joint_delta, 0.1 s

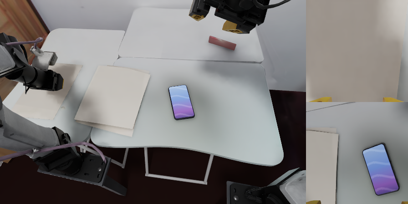R joints 40 87 108 -79 5 44, 271 -64 326, 46 29 -84, 0 -95 -33, 52. L joints 41 81 41 -25 11 33, 250 452 54, 43 14 -89, 12 -99 -10, 32. Camera -77 -30 554, 51 17 -84, 20 -98 -8

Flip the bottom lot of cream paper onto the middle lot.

R500500500500500500499 L624644650444615657501
